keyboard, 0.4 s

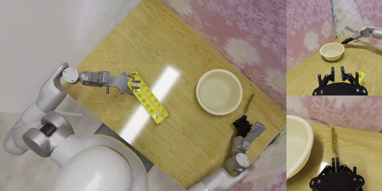R 498 1163 11, 38 53 76, 89 1 -45, 3. L -30 938 143, 98 19 -9, -10 2 -99, 17. Camera 1214, 0 99 11, 100 0 0

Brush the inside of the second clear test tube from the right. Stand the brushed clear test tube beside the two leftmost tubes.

R> d1 f4 x3 L> a7 f1 w1 k1 x17
